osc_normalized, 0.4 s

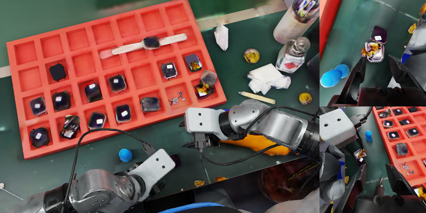R 212 -72 79, 11 72 -69, 98 -20 -5, 41. L 151 13 13, 17 -44 -88, -91 -41 2, 47. Camera 102 14 716, 29 -8 -96, -26 -97 0

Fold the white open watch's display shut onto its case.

[-0.074, 0.037, -0.041, 0.016, -0.015, 0.146, 0.01, 0.002, 0.007, -0.006, -0.191, -0.090, 0.002, -0.13]
